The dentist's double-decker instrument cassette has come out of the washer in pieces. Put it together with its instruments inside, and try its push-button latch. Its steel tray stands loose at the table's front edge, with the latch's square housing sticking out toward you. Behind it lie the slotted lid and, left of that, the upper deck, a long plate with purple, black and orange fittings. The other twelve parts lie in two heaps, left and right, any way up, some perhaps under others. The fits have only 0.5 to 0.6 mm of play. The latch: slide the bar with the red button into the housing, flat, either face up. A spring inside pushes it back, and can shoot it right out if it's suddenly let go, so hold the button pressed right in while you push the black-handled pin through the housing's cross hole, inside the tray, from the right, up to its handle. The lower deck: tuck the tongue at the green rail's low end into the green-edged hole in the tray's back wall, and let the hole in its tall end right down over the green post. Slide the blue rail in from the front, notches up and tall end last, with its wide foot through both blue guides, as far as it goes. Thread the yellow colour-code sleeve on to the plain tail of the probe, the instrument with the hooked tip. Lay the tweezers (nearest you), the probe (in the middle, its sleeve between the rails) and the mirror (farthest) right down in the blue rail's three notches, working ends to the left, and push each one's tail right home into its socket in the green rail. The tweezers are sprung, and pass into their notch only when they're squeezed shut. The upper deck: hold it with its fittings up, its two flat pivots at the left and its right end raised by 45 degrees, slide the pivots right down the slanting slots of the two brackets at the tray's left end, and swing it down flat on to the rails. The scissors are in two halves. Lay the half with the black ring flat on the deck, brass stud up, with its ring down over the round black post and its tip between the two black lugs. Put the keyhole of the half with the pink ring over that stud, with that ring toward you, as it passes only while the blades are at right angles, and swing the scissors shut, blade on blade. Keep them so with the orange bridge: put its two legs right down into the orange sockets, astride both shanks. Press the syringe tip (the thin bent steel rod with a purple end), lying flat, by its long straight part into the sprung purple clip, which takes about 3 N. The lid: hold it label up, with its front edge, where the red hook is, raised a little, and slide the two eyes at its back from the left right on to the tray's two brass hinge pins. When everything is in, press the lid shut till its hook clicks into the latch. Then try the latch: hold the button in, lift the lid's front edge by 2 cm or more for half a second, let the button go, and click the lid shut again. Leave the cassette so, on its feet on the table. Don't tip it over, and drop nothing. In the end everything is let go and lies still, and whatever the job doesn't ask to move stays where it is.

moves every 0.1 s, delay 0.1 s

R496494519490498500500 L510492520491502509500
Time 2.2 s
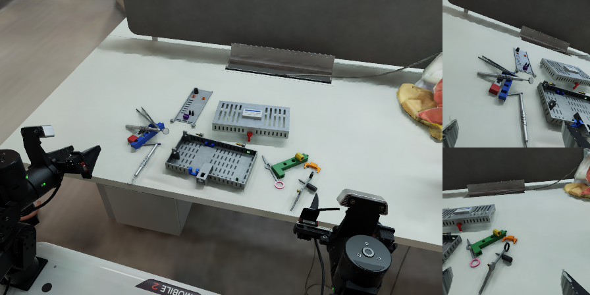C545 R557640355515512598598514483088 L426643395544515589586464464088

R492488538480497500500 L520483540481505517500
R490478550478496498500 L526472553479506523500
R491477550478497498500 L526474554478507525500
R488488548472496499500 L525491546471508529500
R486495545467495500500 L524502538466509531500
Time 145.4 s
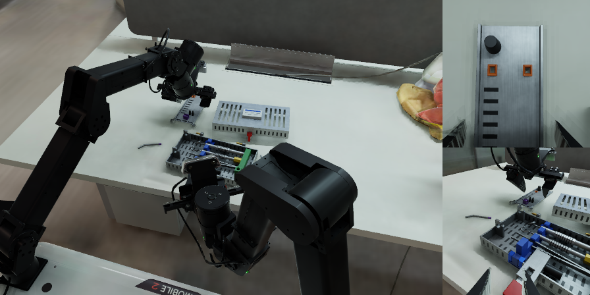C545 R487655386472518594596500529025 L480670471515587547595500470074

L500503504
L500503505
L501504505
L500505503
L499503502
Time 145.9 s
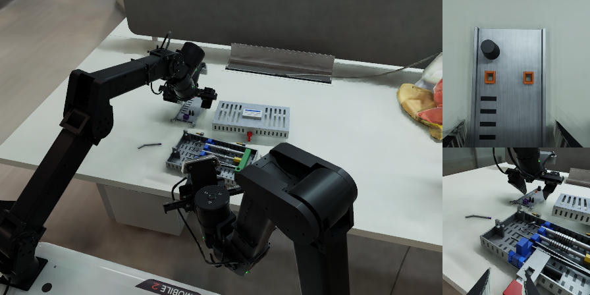C545 R487655386472518594596500529025 L481673472515587548596500470074

hold
hold
hold
hold
hold
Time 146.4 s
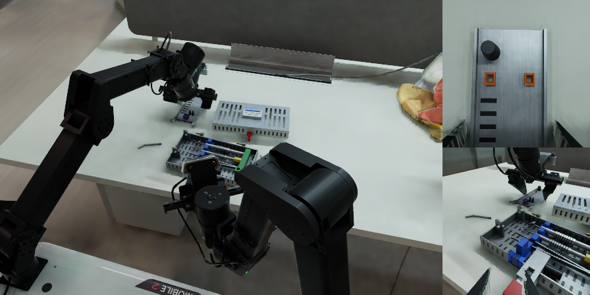C545 R487655386472518594596500529025 L481673473515586548596500470074

hold
L500500499500501499460
L500500499500501499460
L500500498499501500460
L500500498499501500460
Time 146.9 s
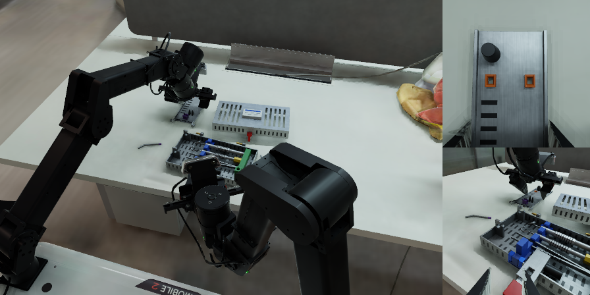C545 R487655386472518594596500529025 L480673473515586549595500470064

L500500499499500500460
hold
hold
hold
hold
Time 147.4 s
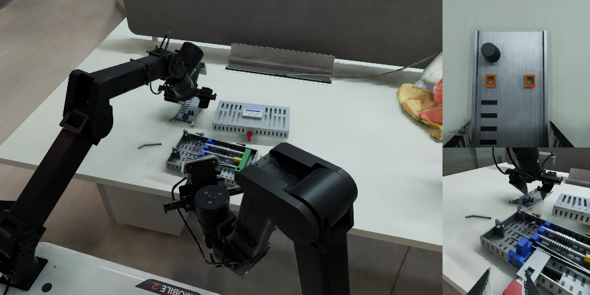C545 R487655386472518594596500529025 L480673473515586548595500470064

L500493499
L500486498
L502471492500502499490
L505459487501504498490
L512456472501520491490
L518460460502535484490
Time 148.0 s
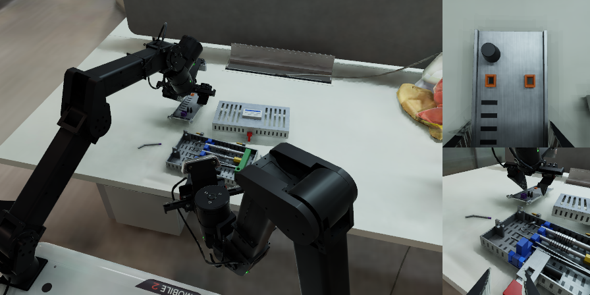C545 R487655386472518594596500529025 L480666467518589543594498465064

L521467457505544479490
L521469460508546477490
L520469460511545475490
L520468458513545473490
L521467456516544471490
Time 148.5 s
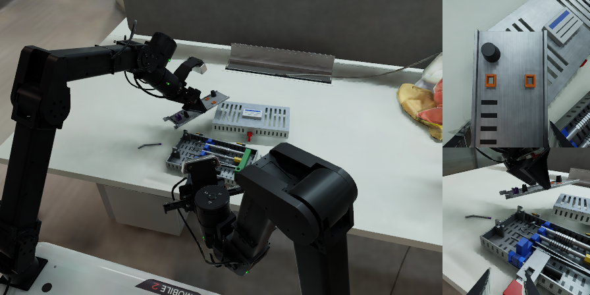C545 R487655386472518594596500529025 L487655446565574517550475417064

L520467455518543469490
L518468454519540467490
L517470453520539465490
L516477454517530471490
L515485454513522476490
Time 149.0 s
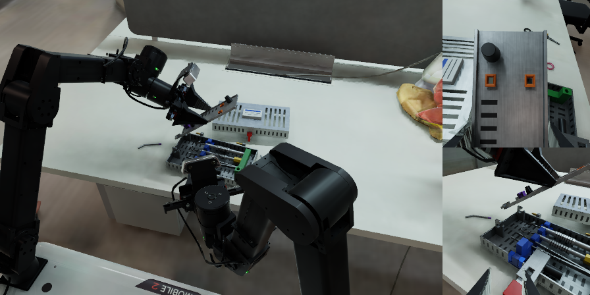C545 R487655386472518594596500529025 L494645425591537480483488402064

L507496472508512486490
L499498491505506491490
L493501502504502495490
L491504502502502497490
L495501499501502497490
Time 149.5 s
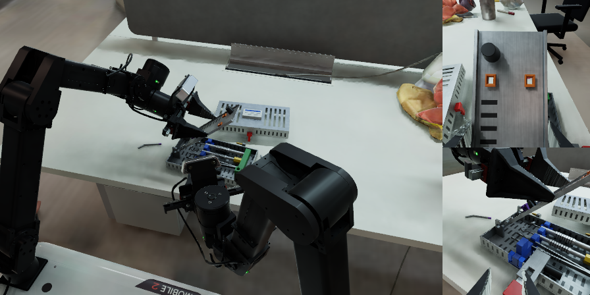C545 R487655386472518594596500529025 L495647417592527471470500405064

L499497497500502497490
L501494497500502497490
L501494497500502497490
L501494497500502497490
L501494497500502497490
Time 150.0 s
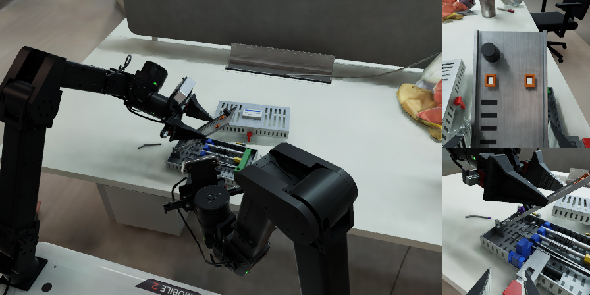C545 R487655386472518594596500529025 L494648417592527470469500405064

L501495498
L501496499
L500497500
hold
hold
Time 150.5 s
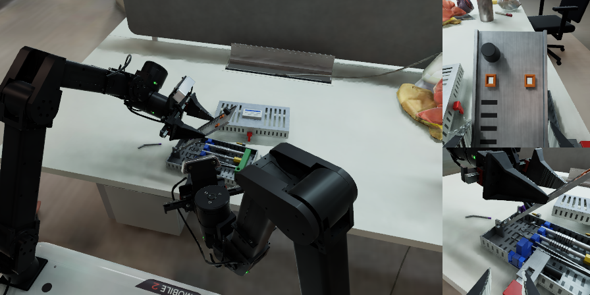C545 R487655386472518594596500529025 L494647417592525469468501405064

hold
hold
L499500501
L497501502
L496502503
L496504503
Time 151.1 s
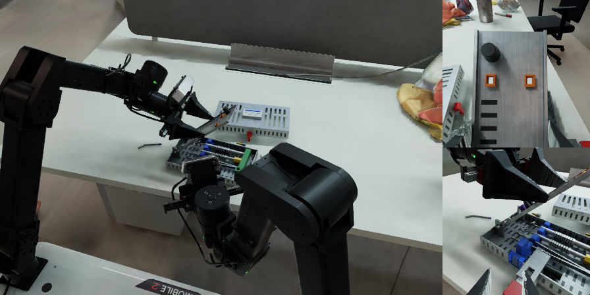C545 R487655386472518594596500529025 L494646417592524469468501405064

L497505502
L497506501
L497506501
L496507502
L496508502
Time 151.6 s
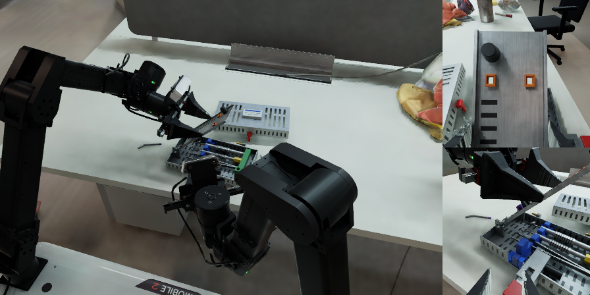C545 R487655386472518594596500529025 L493647417592524469467502406064

L496508502
L495508503
L495509503
L495509504500498502490
L496509504500498503490
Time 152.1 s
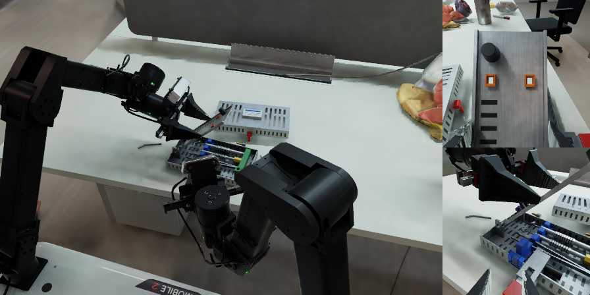C545 R487655386472518594596500529025 L492648417592522467466502406064

L497508503500498503490
L497508503499498503490
L497508504499498503490
L497508504499498503490
L497508503500498503490
L499506502
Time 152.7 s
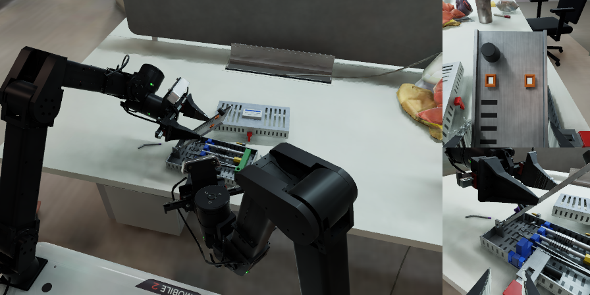C545 R487655386472518594596500529025 L491649418592523468467501406064

hold
hold
L503499499
L505496498
L506493498
L508490497
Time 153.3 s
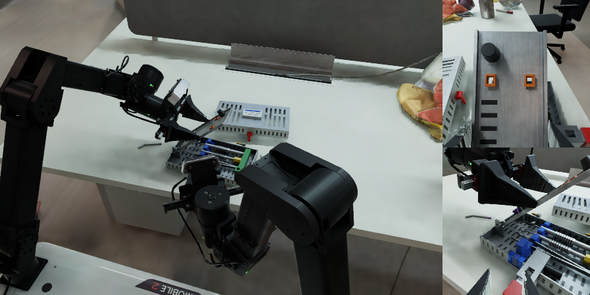C545 R487655386472518594596500529025 L491650418592525470468501405064

L509488495
L510487493501502497490
L509486492501502496490
L508485492501503495490
L507485492501504495490
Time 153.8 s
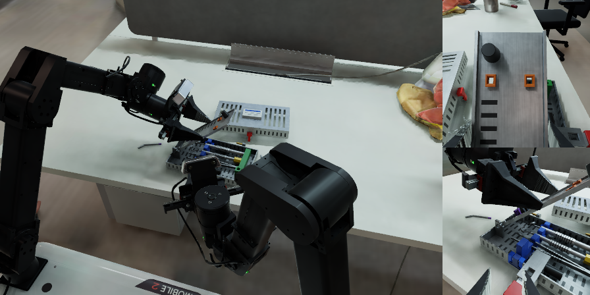C545 R487655386472518594596500529025 L493651419592529472472498404064

L507485492501504495490
L507485492501504495490
L506485492501504495490
L505487494501504495490
L499495500
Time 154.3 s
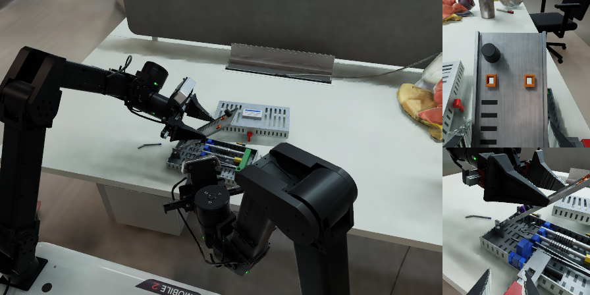C545 R487655386472518594596500529025 L495647416592525469468501405064

L497502503
L498503501
L499503501
L500503500
L499502500
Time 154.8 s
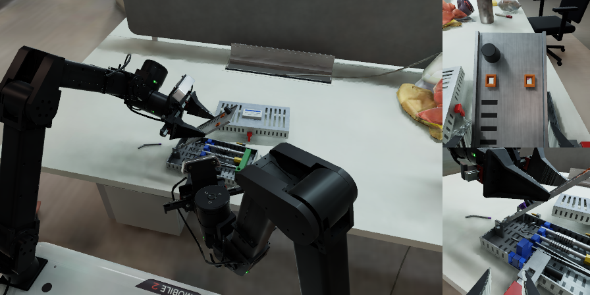C545 R487655386472518594596500529025 L495646417592524469468502405064

L499502500
L500502500
hold
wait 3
L499501501499500499490
L498502501498501497490
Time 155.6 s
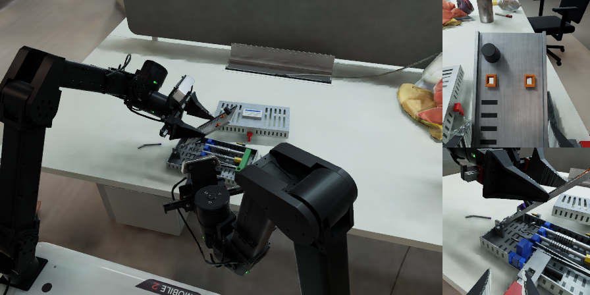C545 R487655386472518594596500529025 L495646417592524469468501405064

L498501500498501497490
L499498499
L500496499
L500497499
L500497499
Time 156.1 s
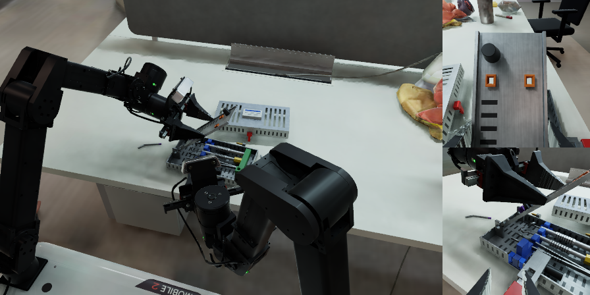C545 R487655386472518594596500529025 L494647417592522469468500405064

L500497499
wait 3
L499500500
L497502501
L496503501
L496504501
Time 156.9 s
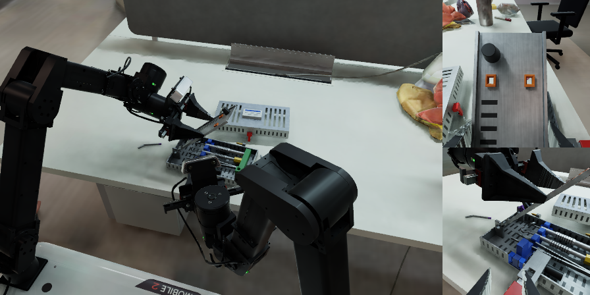C545 R487655386472518594596500529025 L494647417592521468467500405064

L496505501
L496506501
L496506501
L496508502
L495509503
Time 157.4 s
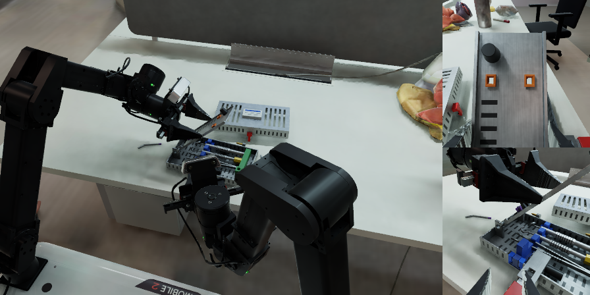C545 R487655386472518594596500529025 L493647417592520467466501406064

L494510503499499503490
L495510503499498503490
L496509503499498504490
L496509504499497504490
L497510504499497504490
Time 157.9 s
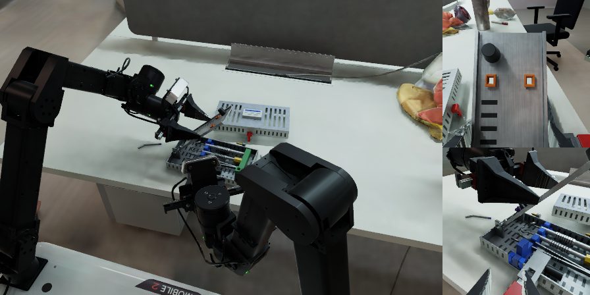C545 R487655386472518594596500529025 L492647416592518466465503406064

L497510504499497504490
L497510504499497505490
L498509503499498505490
L498509503499498505490
L498508502499498504490
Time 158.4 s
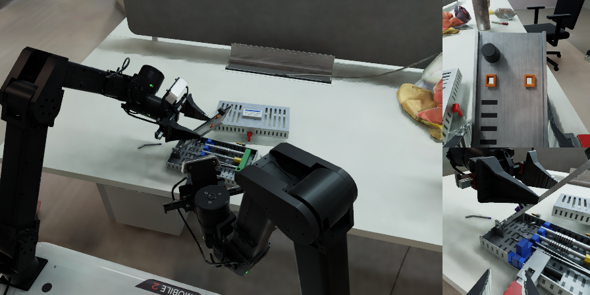C545 R487655386472518594596500529025 L492649417592521467466502406064

L500498498
L501498498
L501498498
L501498498
L501498498
L501498498
L501498498
L501498498
L500499499
L501500499501500501490
L503502499501500504490
L504504499502500507490
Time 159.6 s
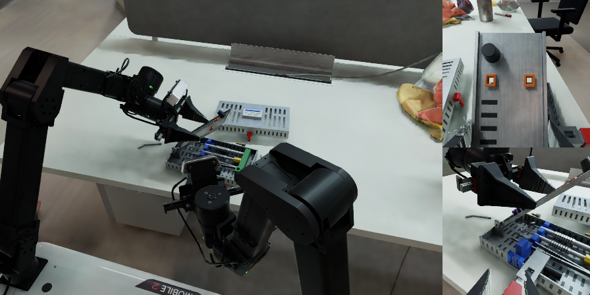C545 R487655386472518594596500529025 L491650418592523468467501406064

L505505499503500509490
L505506499504500509490
L505507498504500510490
L505508499505500511490
L505509499505500513490
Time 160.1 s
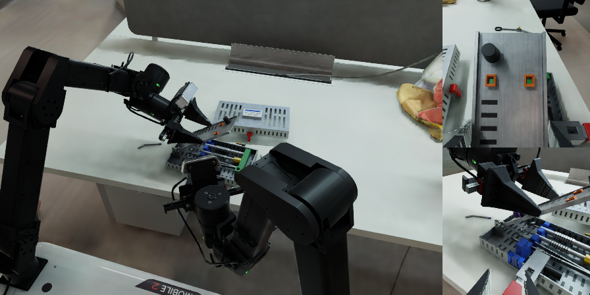C545 R487655386472518594596500529025 L493653417588537470467500405064

L505510499505500513490
L505510499505500513490
L505510499505500513490
L504510499505500514490
L504511500505500514490
